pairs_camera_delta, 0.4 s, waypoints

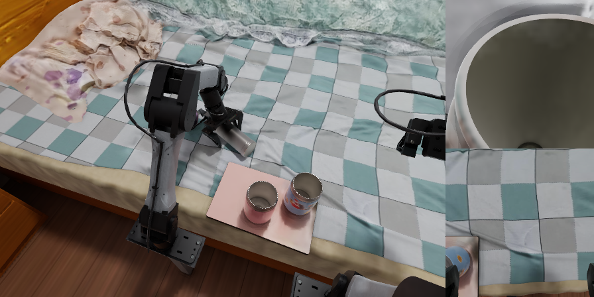R 403 7 470, 17 15 97, 94 28 -21, 98. L 20 -43 856, 35 73 58, 73 -60 32, 93. Camera 699, -1 -58 -82

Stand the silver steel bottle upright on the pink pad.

R: position x=+0 y=+0 z=+0 grip=+1 | L: position x=+6 y=-4 z=+0 rotation rx=+0.0 ry=-0.1 rz=+0.0 grip=-1
